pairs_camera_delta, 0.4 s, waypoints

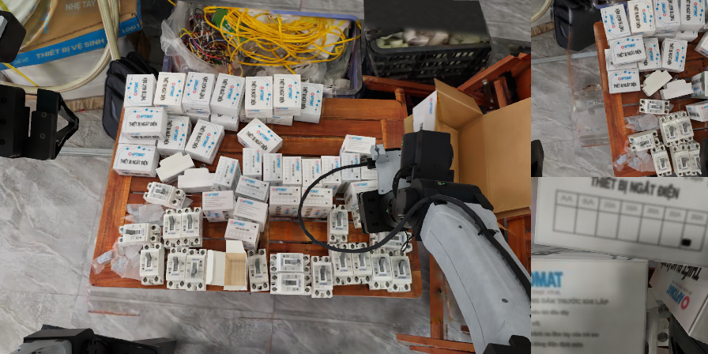R 202 60 683, -3 11 99, 99 -12 4, 55. L -272 -70 435, 7 -14 99, 99 16 -5, 98. Camera 703, 0 -36 -93

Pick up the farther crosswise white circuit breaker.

R: position x=-1 y=+4 z=+3 rotation rx=-1.2 ry=-0.2 rz=-0.5 grip=-25
